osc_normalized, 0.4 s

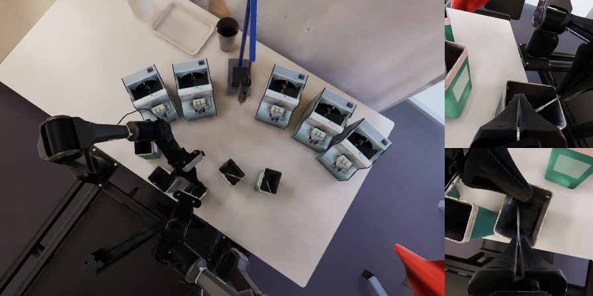R 79 -67 143, 37 18 -91, 16 -98 -13, 3. L 151 -55 133, -33 -81 -49, -94 22 27, 0. Camera 171 -138 989, 15 9 -98, 55 -84 1

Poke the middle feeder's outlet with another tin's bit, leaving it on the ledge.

[-0.035, -0.021, 0.102, 0.017, 0.032, 0.006, 1.00, 0.000, -0.003, 0.011, 0.000, 0.000, 0.000, 1.00]
